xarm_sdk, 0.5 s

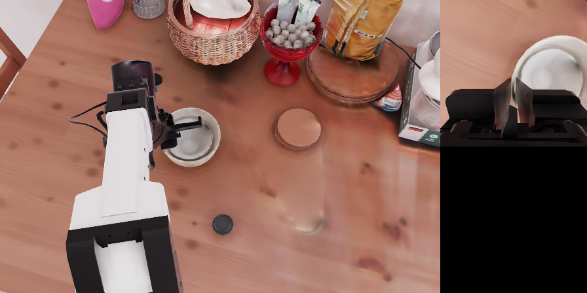R 477 178 62, 35 1 -94, 35 -93 12, 4. Camera 139 -14 766, 44 10 -89, 23 -97 0
arm.set_servo_cartesian([476.9, 177.7, 62.1, 172.5, -19.0, 23.3])
arm.set_gripper_position(42)

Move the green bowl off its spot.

arm.set_servo_cartesian([477.8, 176.7, 61.1, 172.1, -18.8, 23.7])
arm.set_gripper_position(0)
